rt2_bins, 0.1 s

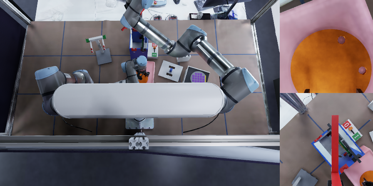R 648 33 535, -1 0 -100, -68 -73 1, 14. L 357 -27 127, 0 0 -100, 46 89 0, 74. Camera -141 -15 1607, 21 1 -98, -1 -100 -1

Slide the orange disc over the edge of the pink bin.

0 128 128 128 128 128 128 255 130 128 128 128 127 132 40
